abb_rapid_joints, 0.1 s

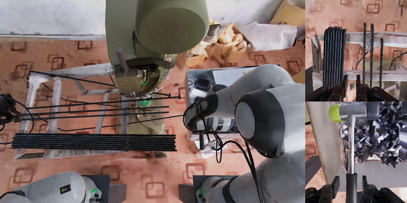R joints 7 16 0 -160 10 164 1, 306 -274 128, -20 2 -98, -8 -100 0, 46. L joints 19 -16 21 -151 8 134 -59, 312 570 344, 0 -1 -100, 100 6 0, 19. Camera 55 -19 1130, 38 0 -92, 0 -100 0
T_ROB_R: MoveAbsJ [7.0,16.3,-0.3,-159.7,10.4,164.0,0.6], vmax, fine, tool0;
T_ROB_R: g_MoveTo 45.6;
T_ROB_L: MoveAbsJ [19.5,-16.3,21.1,-150.8,7.5,134.4,-59.1], vmax, fine, tool0;
T_ROB_L: g_MoveTo 18.8;

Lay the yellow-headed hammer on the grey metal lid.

T_ROB_R: MoveAbsJ [7.0,16.4,-0.3,-159.6,10.5,164.0,0.5], vmax, fine, tool0;
T_ROB_R: g_MoveTo 5.0;
T_ROB_L: g_MoveTo 18.7;
